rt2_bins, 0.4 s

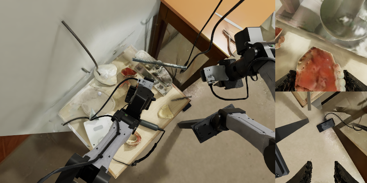R 159 -347 120, 4 16 -99, 95 -31 -1, 29. L 276 -92 15, 48 -47 -74, -74 -67 -5, 58. Camera 145 2 775, 17 -9 -98, -46 -89 0

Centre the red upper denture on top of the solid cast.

0 128 128 128 128 128 128 173 128 128 128 128 128 128 122
